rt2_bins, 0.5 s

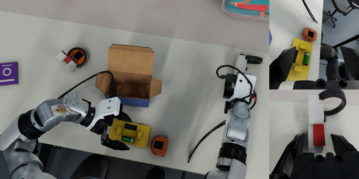R 446 -257 19, 82 -3 -57, 5 -99 12, 50. L 190 18 101, -6 -86 -50, -87 -20 45, 80. Camera 115 -26 899, 24 7 -97, 28 -96 0

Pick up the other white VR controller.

0 128 128 128 128 126 129 210 128 128 128 128 128 128 3
